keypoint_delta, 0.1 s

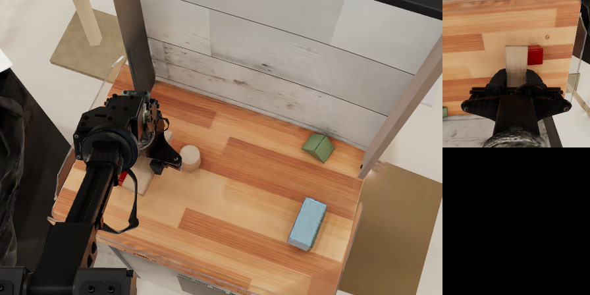R -94 703 255, 1 100 6, -91 -2 40, 29. Camera 782, 0 93 36, 100 0 0

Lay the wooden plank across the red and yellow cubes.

R486503514474499507526501482
